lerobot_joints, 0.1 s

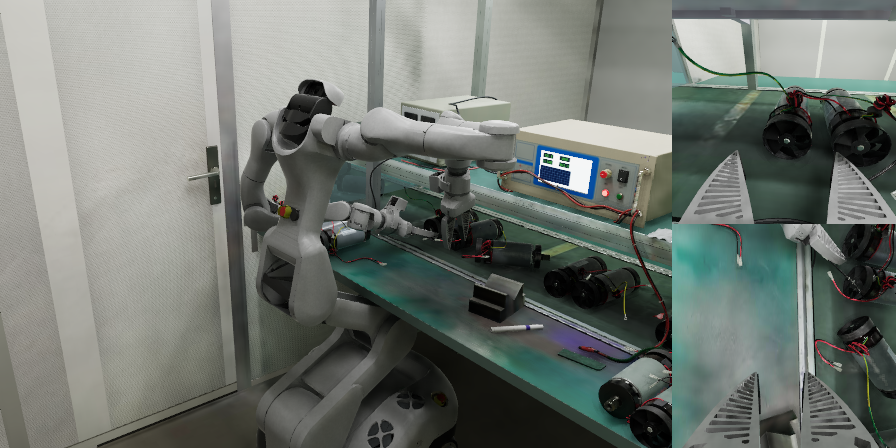R joints 73 -87 -146 -160 33 -71 43, 200 -215 156, 22 13 -97, 97 -7 22, 57. L joints 82 26 35 -126 -30 25 49, 400 93 49, 93 1 -38, 1 -100 1, 119. Base. Camera -1141 -1256 815, 60 72 -34, 77 -64 0
{"right_j1.pos": 73.2, "right_j2.pos": -87.3, "right_j3.pos": -146.2, "right_j4.pos": -160.1, "right_j5.pos": 32.8, "right_j6.pos": -70.6, "right_j7.pos": 43.1, "right_grip.pos": 47, "left_j1.pos": 82.2, "left_j2.pos": 25.9, "left_j3.pos": 35.0, "left_j4.pos": -125.6, "left_j5.pos": -30.5, "left_j6.pos": 25.0, "left_j7.pos": 48.9, "left_grip.pos": 99, "forward.pos": 0.0, "left.pos": 0.0, "turn_left.pos": 0.0}

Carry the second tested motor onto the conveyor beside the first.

{"right_j1.pos": 73.2, "right_j2.pos": -87.3, "right_j3.pos": -146.2, "right_j4.pos": -160.1, "right_j5.pos": 32.8, "right_j6.pos": -70.6, "right_j7.pos": 43.1, "right_grip.pos": 48, "left_j1.pos": 83.1, "left_j2.pos": 26.1, "left_j3.pos": 35.0, "left_j4.pos": -126.7, "left_j5.pos": -30.3, "left_j6.pos": 25.1, "left_j7.pos": 49.1, "left_grip.pos": 100, "forward.pos": -0.3, "left.pos": 0.0, "turn_left.pos": 0.0}
